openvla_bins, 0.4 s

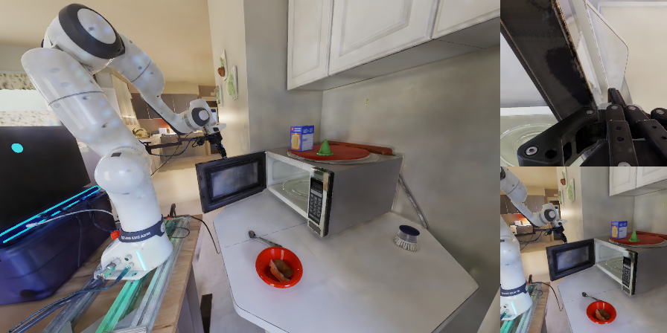R -142 -40 932, 36 85 40, -38 -26 89, 0. Camera 493, -4 -96 -28

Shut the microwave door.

153 138 89 128 128 128 0
